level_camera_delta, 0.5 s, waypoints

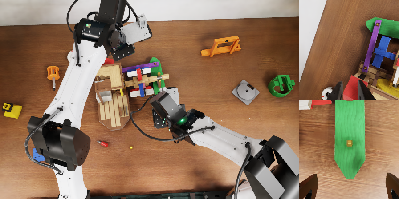R 64 838 290, -9 87 48, 99 1 17, 71. L -73 664 461, 19 85 49, 42 38 -82, 17. Camera 914, 0 93 37, 100 0 0

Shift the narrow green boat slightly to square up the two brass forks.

R492541522502500499501 L500500500500500500501
